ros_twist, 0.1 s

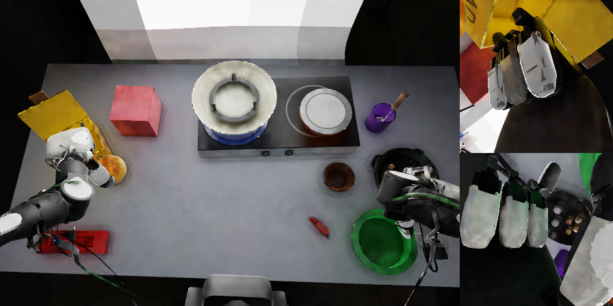R 278 -394 74, -8 18 -98, -39 90 20, 37, tips 44 103 67, 46 40 74, 26 75 5, 39 74 -10, 51 73 -28. L 426 350 74, 16 -27 -95, 86 51 0, 90, tips 12 -131 78, 14 -14 82, 18 -73 13, 35 -73 3, 51 -72 -7. Camera 150 -8 870, 36 4 -93, 2 -100 -4

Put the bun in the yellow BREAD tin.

right_twist: {linear: {x: 0.000, y: 0.000, z: 0.000}, angular: {x: 0.00, y: 0.00, z: 0.00}}
right_gripper: {position: 0.043}
right_thumb: {thumb_x: 0.000, thumb_y: 0.000, thumb_z: 0.000}
right_index: {index_x: 0.000, index_y: 0.000, index_z: 0.000}
right_middle: {middle_x: 0.000, middle_y: 0.000, middle_z: 0.000}
right_ring: {ring_x: 0.000, ring_y: 0.000, ring_z: 0.000}
right_little: {little_x: 0.000, little_y: 0.000, little_z: 0.000}
left_twist: {linear: {x: -0.001, y: 0.008, z: -0.007}, angular: {x: 0.02, y: 0.01, z: 0.01}}
left_gripper: {position: 0.095}
left_thumb: {thumb_x: 0.000, thumb_y: 0.000, thumb_z: 0.000}
left_index: {index_x: 0.000, index_y: 0.000, index_z: 0.000}
left_middle: {middle_x: 0.000, middle_y: 0.000, middle_z: 0.000}
left_ring: {ring_x: 0.000, ring_y: 0.000, ring_z: 0.000}
left_little: {little_x: 0.000, little_y: 0.000, little_z: 0.000}
